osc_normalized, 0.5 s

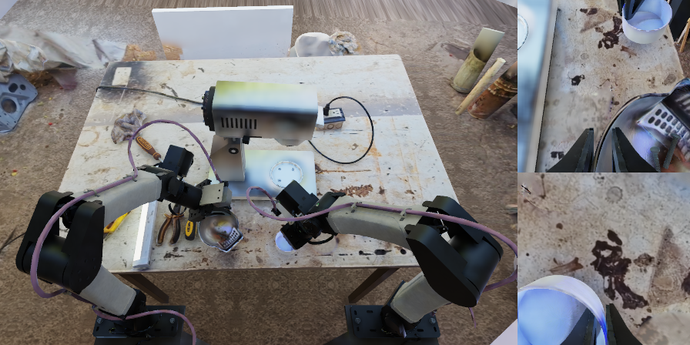R 218 -83 48, 20 19 -96, 62 -78 -3, 6. L 263 102 108, -2 -74 -67, -100 6 -4, 12. Camera -107 -3 856, 55 2 -84, 0 -100 -2

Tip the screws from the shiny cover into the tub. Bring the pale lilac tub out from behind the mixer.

[-0.007, 0.020, -0.168, -0.008, 0.000, 0.001, 1.00, 0.000, 0.000, 0.000, 0.000, 0.000, 0.000, 1.00]
